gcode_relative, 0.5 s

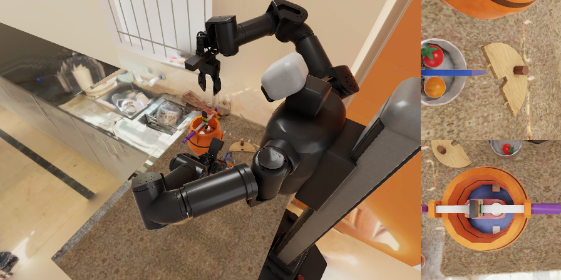R 465 -81 367, 0 -2 -100, 100 6 0, 55. L 278 35 85, 7 -71 -70, -99 -11 1, 6. Camera -93 565 987, 43 -50 -75, -76 -65 0

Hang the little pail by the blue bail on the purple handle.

T1 G91 G1 X0.0 Y0.0 Z0.0 A0.0 B0.0 C0.0 S55.5
T2 G91 G1 X14.3 Y90.9 Z65.4 A0.1 B-0.2 C-16.6 S0.0
